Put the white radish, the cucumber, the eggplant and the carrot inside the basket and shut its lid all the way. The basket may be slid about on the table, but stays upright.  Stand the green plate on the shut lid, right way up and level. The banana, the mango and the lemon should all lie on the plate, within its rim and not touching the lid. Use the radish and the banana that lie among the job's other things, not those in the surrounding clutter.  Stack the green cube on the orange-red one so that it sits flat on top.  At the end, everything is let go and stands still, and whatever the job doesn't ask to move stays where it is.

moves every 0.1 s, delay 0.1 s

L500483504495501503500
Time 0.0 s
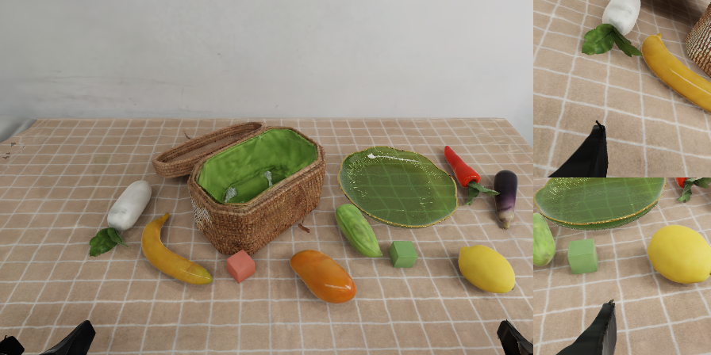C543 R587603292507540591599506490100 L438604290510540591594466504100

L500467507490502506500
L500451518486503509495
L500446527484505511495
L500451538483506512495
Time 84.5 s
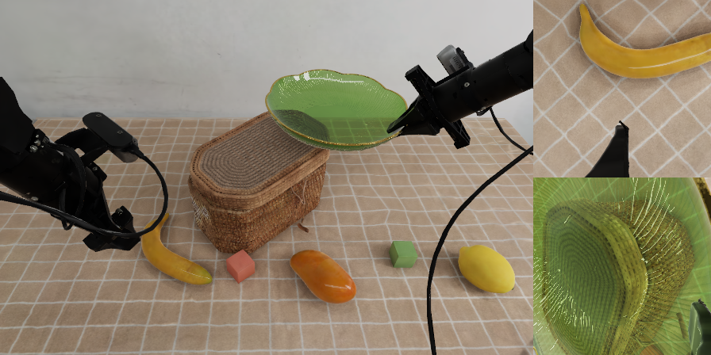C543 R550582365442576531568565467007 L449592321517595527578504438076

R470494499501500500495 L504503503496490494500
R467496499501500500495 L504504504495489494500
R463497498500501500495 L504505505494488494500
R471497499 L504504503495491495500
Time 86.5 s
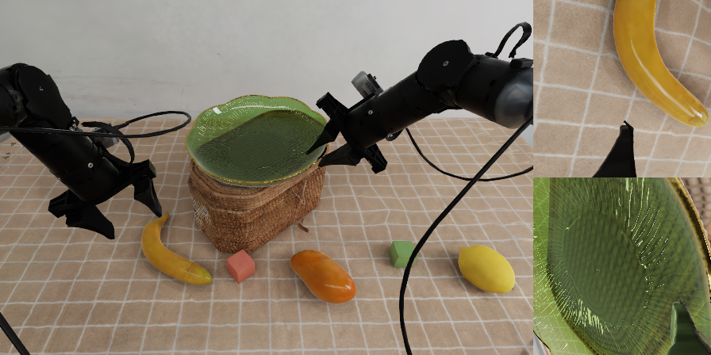C543 R522589358441577526569564468027 L451603330529596507587471539072

L503509506489479493500
L503508506489479494495
L503507506490481494495
L504504504493487495500
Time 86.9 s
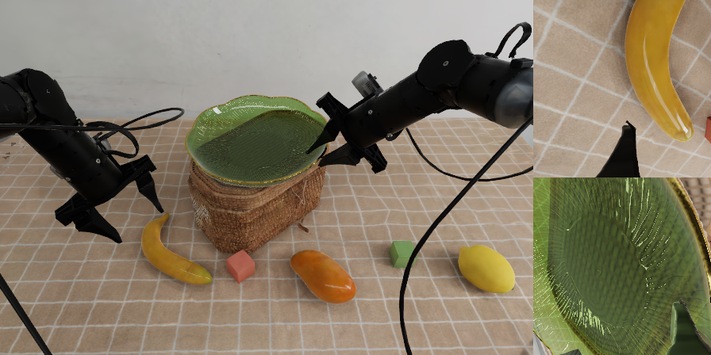C543 R522589358441576527569564468027 L452606332532595503574473561067

L504504503493488496500
L504505504493487496500
L503504503494490496500
L503504503494489496500
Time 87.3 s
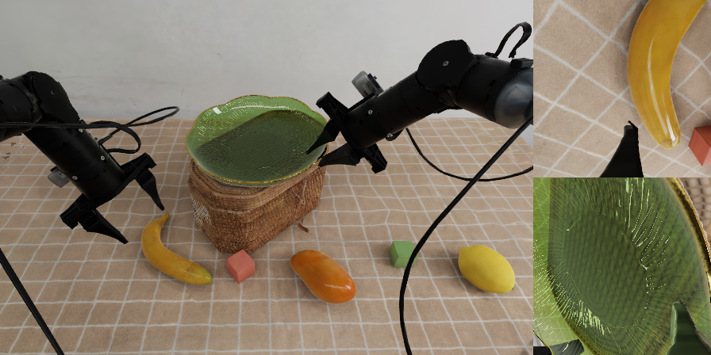C543 R522589358441576527569564468027 L452607333534594501566475571067

L503504503493488496500
L503503502494491497500
L503502501496495497500
L504500500499498498500
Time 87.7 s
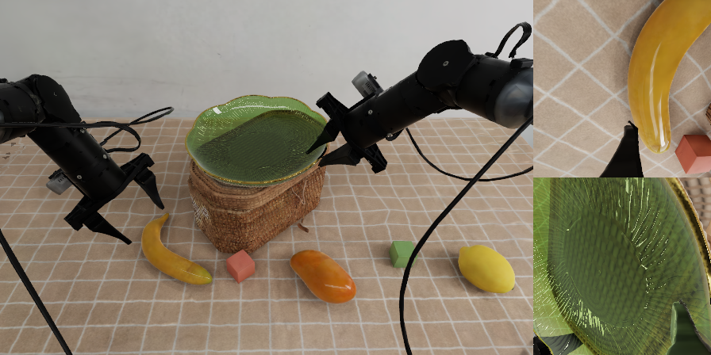C543 R522589358441577527569564468027 L452609334535594499558479579067

L504499499
L504499499
L503499499
L502499499
L502499499
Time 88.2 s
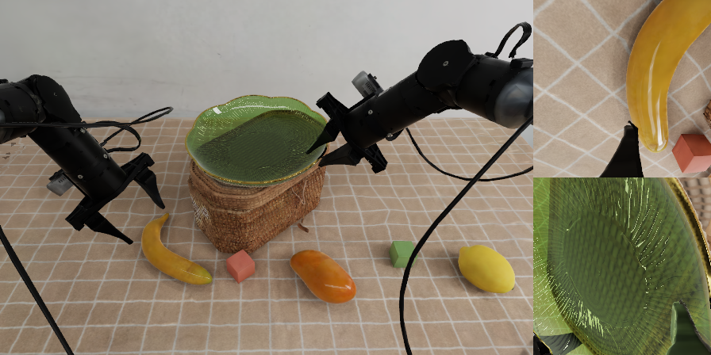C543 R522589358441577527569564468027 L453608334537593499557478579067

hold
hold
hold
hold
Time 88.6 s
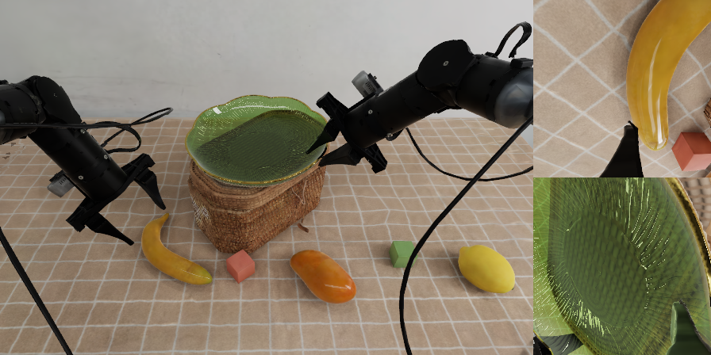C543 R522589358441577527569564468027 L453608333537593499557478579067

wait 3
R505494498 L501515500496502501500
R509489496 L503529500491503502500
R511486493 L504538499489504502500
R511487493 L504538499489505503500
R510491493 L503532499491505503500
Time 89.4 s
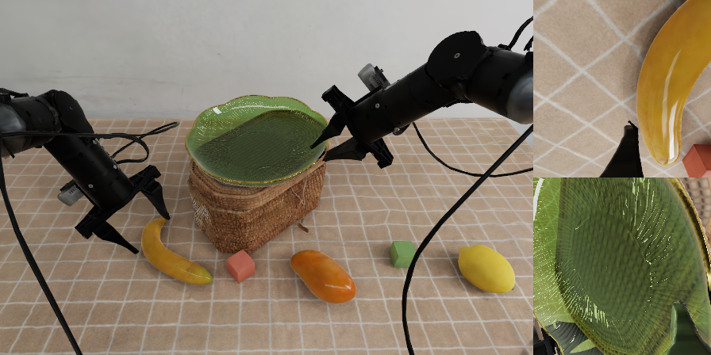C543 R524585357441576528569565469027 L454618333537593490558486580067

R507495494 L502521499494504503500
R506496494 L502517498495504503500
R506497495 L502515497496504503500
R506497495 L502515497495504502500
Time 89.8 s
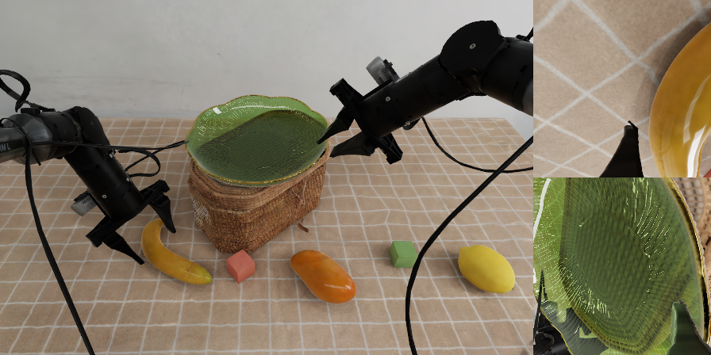C543 R526583356441576528569565469027 L454624333534592484561491579067

R505497495 L501514498496503502500
R505498495 L501513498496503502500
R504498495 L501512497496503502500
R504498496 L501511498496503502500
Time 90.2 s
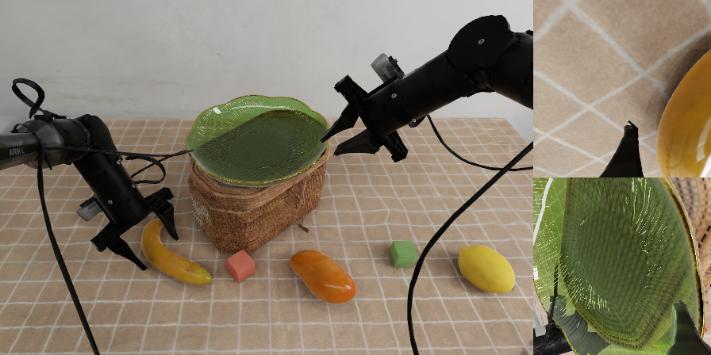C543 R527581355441576528569565469027 L455627332534592480562494578067

R504498495 L501511498496503502500
R504499496 L501508498497503502500
R503500497 L500506497498503502500
R502501497 L500503498498502502500
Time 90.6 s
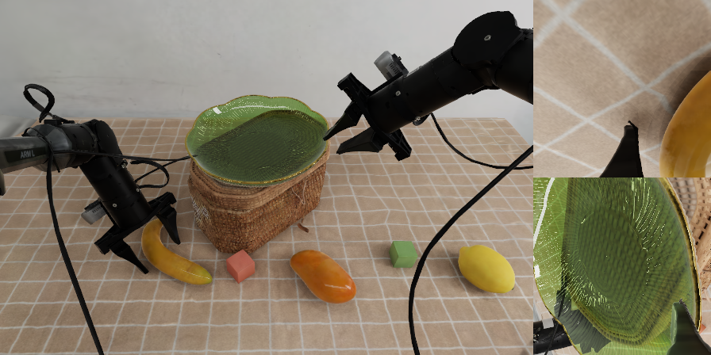C543 R528580355441576528569565469027 L455629332533592478563496578067

R501502497 L500503498
R501502497 L500503498
R501502497 L500503498
R501502498 L500502498
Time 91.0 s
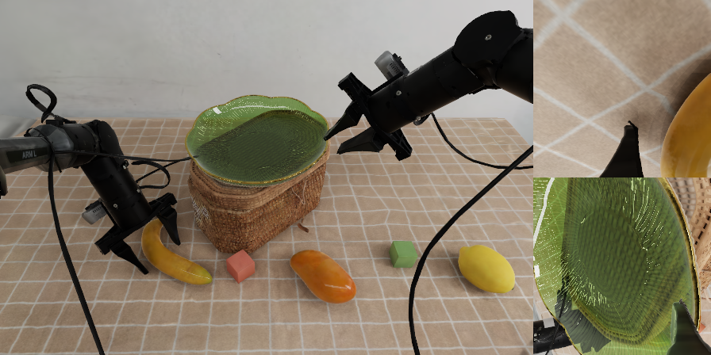C543 R528580355441576527569565468027 L455630332532592477563497577067

R501501498
hold
hold
hold
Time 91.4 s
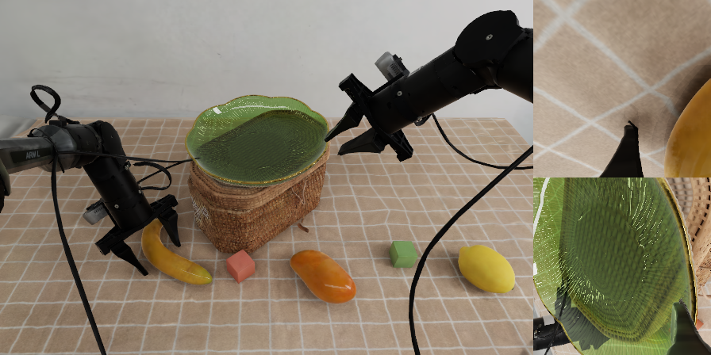C543 R528581354441576527569565468027 L455630331531592476564498577067

hold
R499502496501497497500 L500500500500500500460
R498503491503494494500 L500500500500500500460
R496504486505491492500 L500500500500500500460
R495506484506489490500 L500500500500500500463
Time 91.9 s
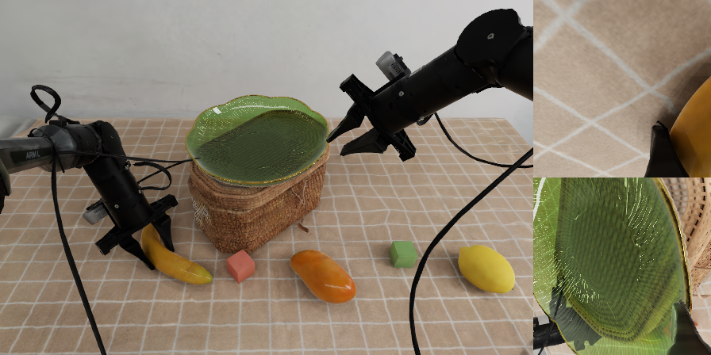C543 R529581353444578527573562472027 L455630331531592476564498577037

R493508482506488489500 L500500500500500500464
R494510483507488489500 L500500500500500500464
R495511484507488490507 L498485503505500499464
R496511486507488490507 L496471505510500498490
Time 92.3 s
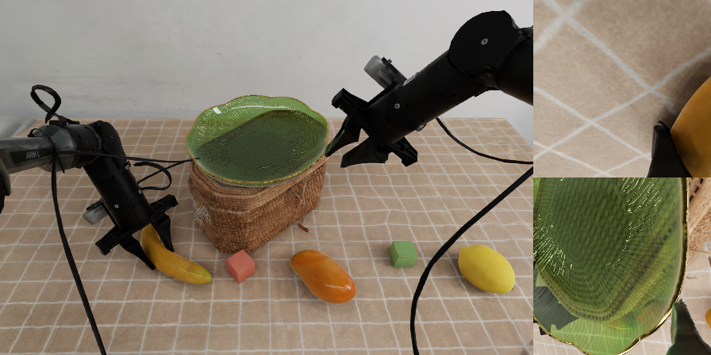C543 R528583346450583524583554487031 L455628332531592478564497577037

R496508491506491493500 L495470505510500497490
R496508492506491493505 L496465502510498497490
R496509491506491493505 L497462498510496497490
R496509492506492493500 L499462496510495497490
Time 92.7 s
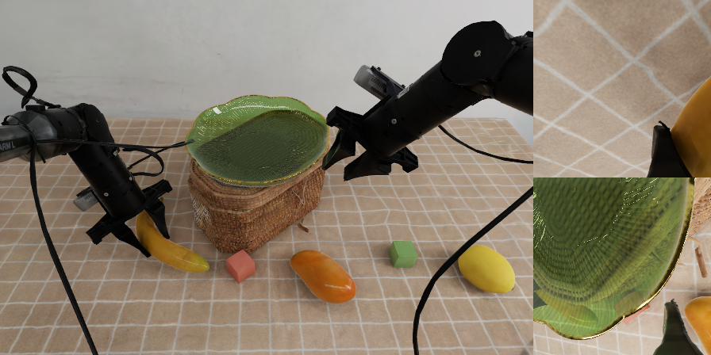C543 R527585343454585524587548496037 L454619332532594487564489576037

R497509492506492494506 L502461491508492497490
R497510492506491494506 L505462486506489497490
R497510492506491494500 L507460482505486497490
R497507495505493495500 L506471487504489498490
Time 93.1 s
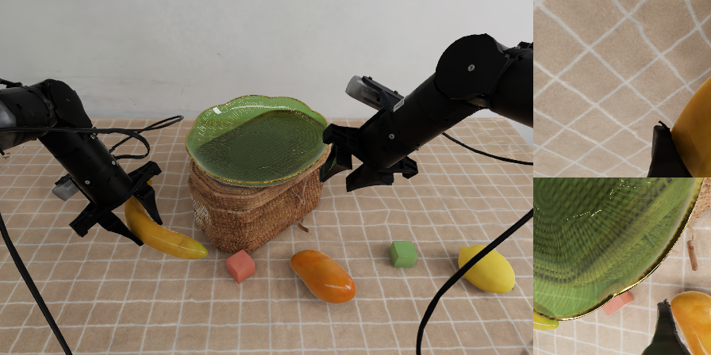C543 R527588340457587524590543506043 L455607329534594497557482580037

R497508494505493495506 L509471489504487497490
R497509493506491494506 L514468488504486496490
R497510492506491494500 L516467488504485495490
R497511491506490494507 L520465495504484494490
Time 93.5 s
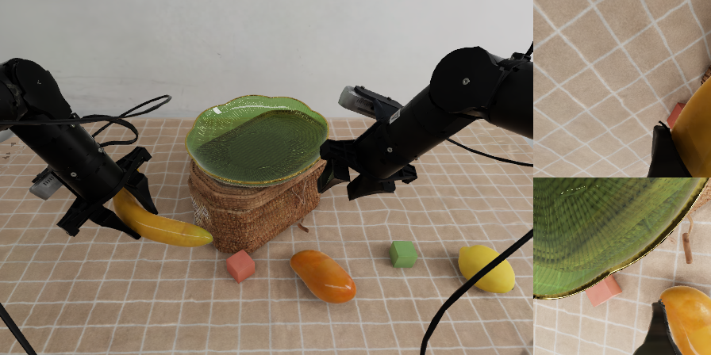C543 R527591337461589524592536516050 L458595325536593507543477587037

R497512490507489493507 L523464501503482493490
R497511492506490494500 L521469504503484493490
R498511492506491494507 L524468510503485492490
R498511492506490495507 L527467515503485491490
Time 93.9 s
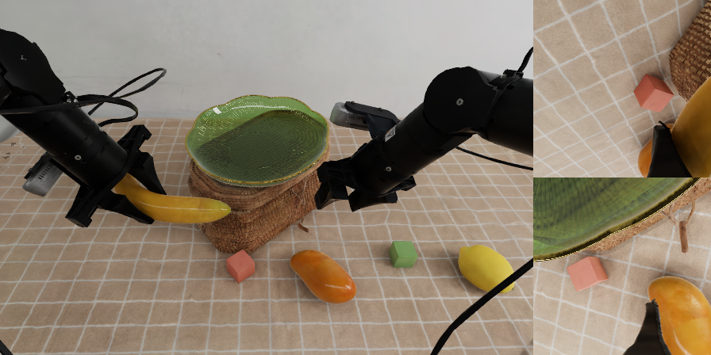C543 R527594334464590525592530525058 L464588326538591514528474593037

R498510492506490495500 L527467516502485491490
R497510492506490495507 L529472520500486491490
R498510491506490494507 L531478524498486491490
R498510491506490494500 L534481527498487491490
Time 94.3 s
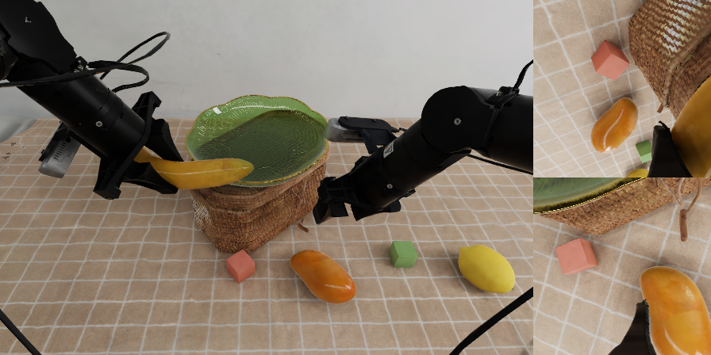C543 R528597330467591525591523535068 L474578333542588522511471595037

R498507495504493496500 L524487518498491493490
R498507495504492496507 L525491519498492494490
R498508494505492496507 L528494523497492494490
R498510491505490495500 L534496528496490493490
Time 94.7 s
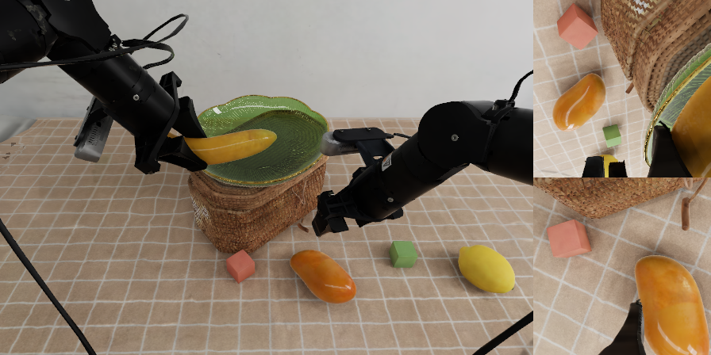C543 R528599328469592526589517543075 L482575340545586524500474596037

R498508494504492497500 L525498520497492495490
R498508493505491496506 L524504518496493496490
R498509492505490495506 L524508518496494497490
R498509492505490495500 L522508517497494497490
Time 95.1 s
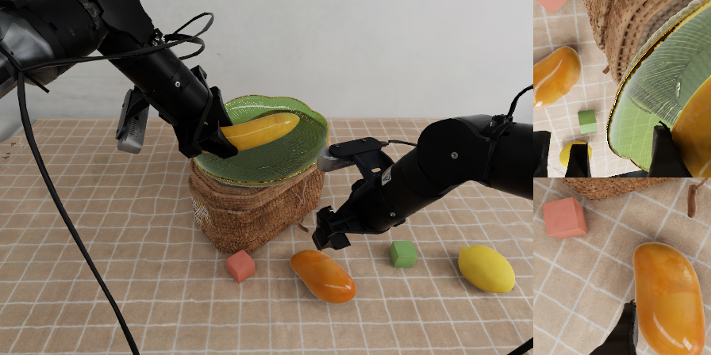C543 R529602325471592527585512551080 L492576347547585523490479597037

R499510491505489495507 L517513513496495499490
R499509492505490496507 L511514509497497500490
R498508492505490496500 L508514507498498500490
R497506495504493497500 L505509505
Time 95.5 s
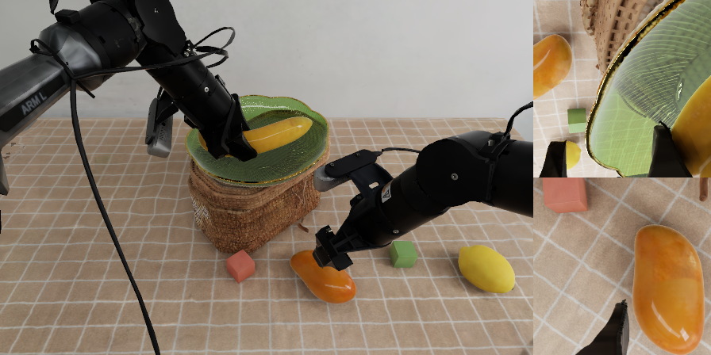C543 R529604322474593527580505560087 L496582350546587520487485598036

R497505496504494498506 L504507505500499500490
R498505497503494498506 L503506505500499500490
R498504497503494498500 L503507505
R498504497503494498500 L502506504500499500490
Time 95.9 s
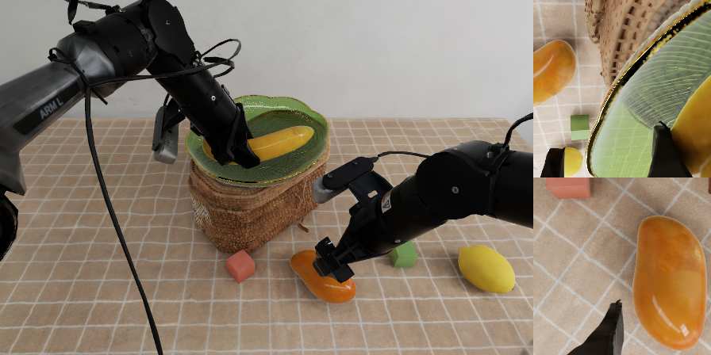C543 R530605321475593528577502563093 L497585350545587518487487598036

R497504496503495498500 L502506504
R498505496503495499500 L502508504500499501490
R497504497503495499500 L502507504
R497503499502496499500 L502505503500499500514
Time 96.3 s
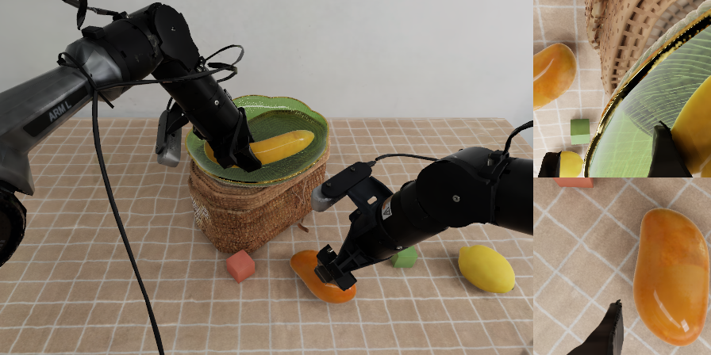C543 R530606320475593528575500566093 L498587350544588517487488598036

R497501500502497500500 L501501503501499499514
R497501500 L501499503501499499511
R497501500 L501499503
R497502500 L501499503
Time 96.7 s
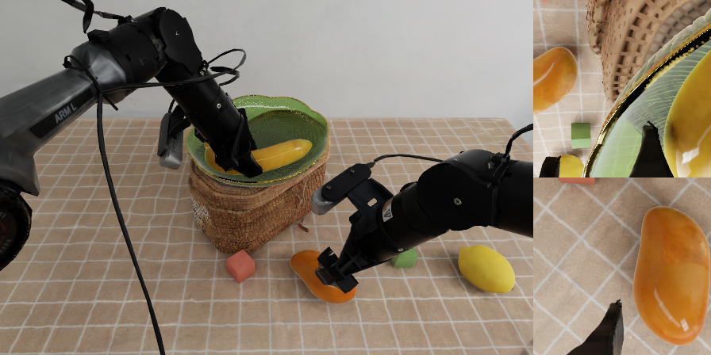C543 R530606320475592529574499568093 L498588350544588516486488598048

R497501500 L500499503
R498501500 L500499502
hold
hold
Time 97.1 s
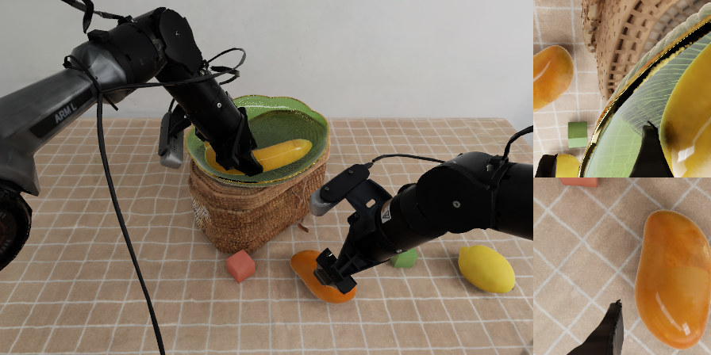C543 R529606320474592529573499568093 L498588351544588518486487598048

hold
R497514503500502500500 L498490500502500499500
R494528506 L496481499504500497500
R493537507499503500500 L494475499506500497500
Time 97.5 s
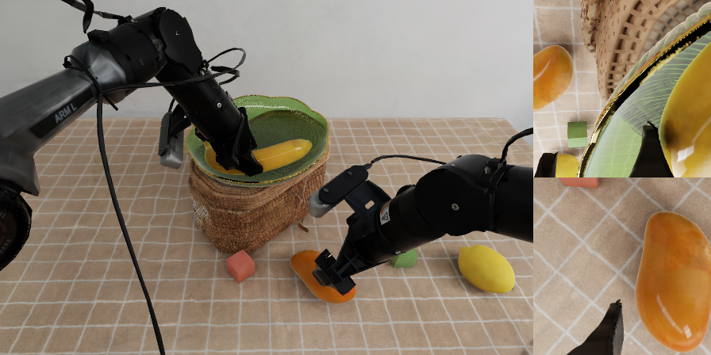C543 R528609320474592530573498568093 L498587351545588518486487598048

R494537507499504499500 L494472498507500496500
R495532505499504500500 L494476498506500497500
R497522504 L495484498504500498500
R498518503 L496487498503501498500
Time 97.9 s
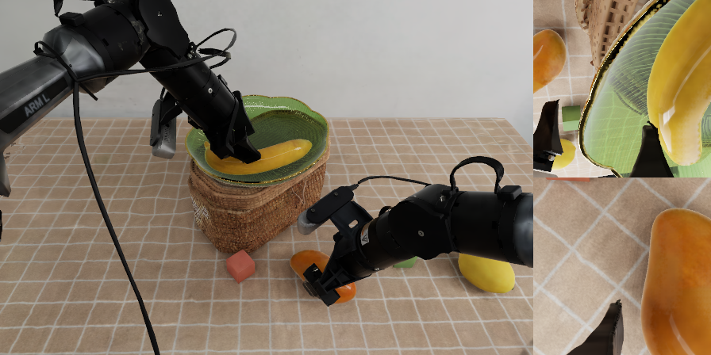C543 R527620322475592530575498566093 L497579351548585524485481597048

R499516502 L496488498503501498500
R499516501 L496488498503501498500
R499515500 L496488498503500499500
R499514500 L497489498
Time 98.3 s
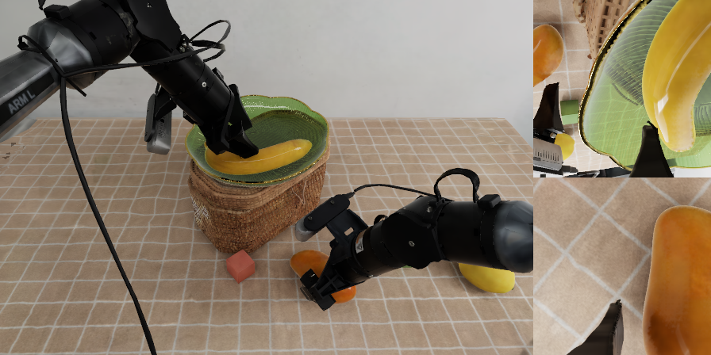C543 R526624323475592531575498566093 L496577350549583525485479597048

R499513500499502500500 L497490498502500499500
R499513500 L496490499
R499513500 L496490499503500499500
R500510499 L497491499
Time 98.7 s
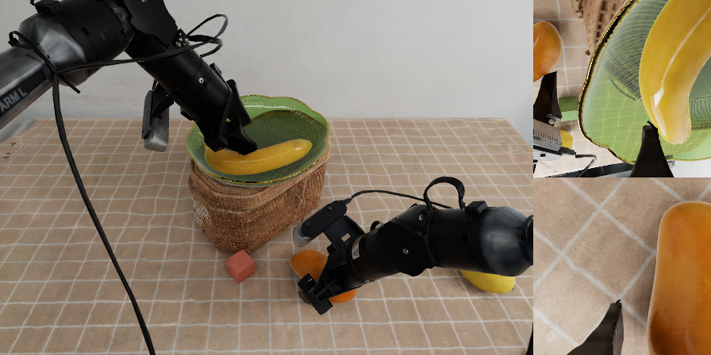C543 R526627323475592531576498566093 L496575350549583526485478596048

R500507499 L498492498
R501505499 L498494499
R501504500 L498496499
R501504500 L499496499
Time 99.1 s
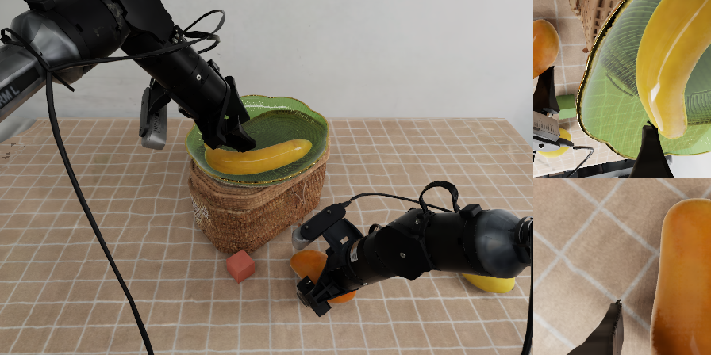C543 R526628323475592531576498565093 L495574350549582527485477596048

R501504499 L499496499
R501503500 L499497499
L499498499
hold
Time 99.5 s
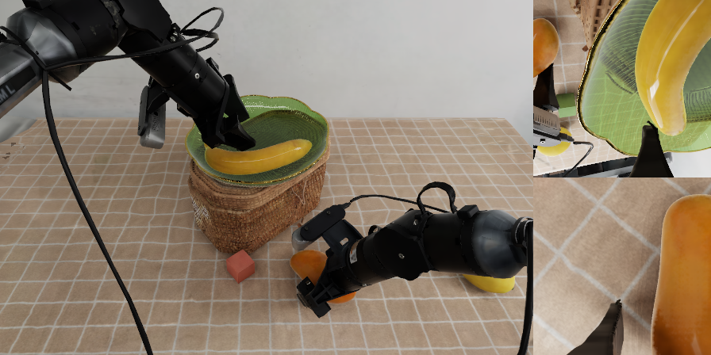C543 R526629322476592530576498565093 L495573350550582528485476596048

hold
hold
hold
R500500500500501500460 L491499498501499501500
R500500500500501500460 L483498496502498503500
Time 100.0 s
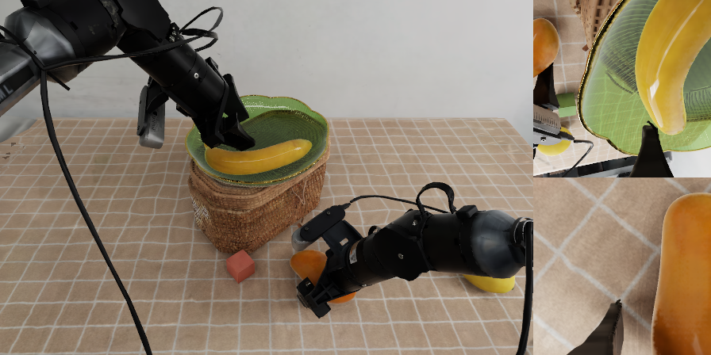C543 R526629322476592531576499565079 L495573350550582528485476596048

R500500500500500500460 L477497494502497504500
R500500500500500500460 L474497494503496505500
R500500500500500500460 L470498492504496506500
R500500500500500500460 L468499491504496507500
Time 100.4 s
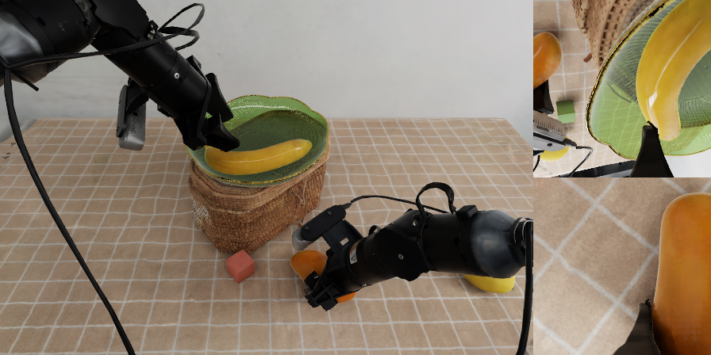C543 R526629322476592531577499564062 L487572347546583532482474595048

R501485497500500500460 L468499490504496507500
R503470495 L469500490504496507500
R503468495 L477501493503497506500
R501461497 L479501493503498506500
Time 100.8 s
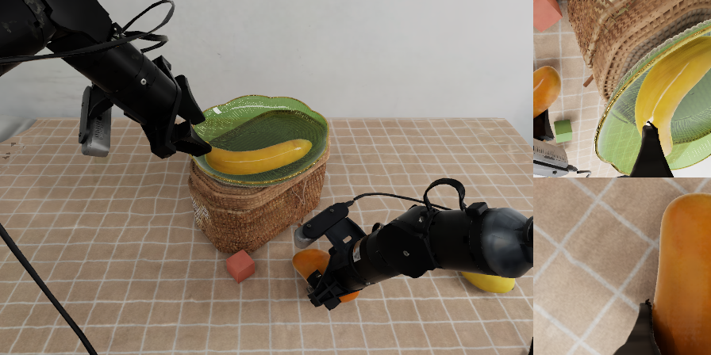C543 R527624321477592530577499564062 L478571343540584537479469593048

R501457498502499501490 L478502493503498506500
R501455498 L478502492503498506500
R499453500502499502490 L479502492502498506500
R498452501503499502490 L479502492502497506500
